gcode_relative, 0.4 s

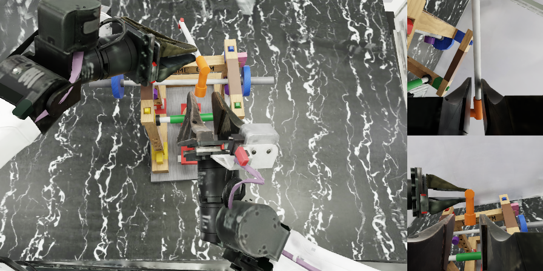R 290 -28 330, 96 10 26, 17 -94 -28, 32. L 380 8 317, 57 -67 -47, 52 -14 84, 8. Camera 61 -27 803, 34 0 -94, 4 -100 2

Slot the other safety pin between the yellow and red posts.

T1 G91 G1 X11.7 Y0.7 Z3.5 A-0.9 B-0.3 C0.3 S31.9
T2 G91 G1 X-0.7 Y1.2 Z-1.0 A0.2 B0.1 C0.1 S0.0
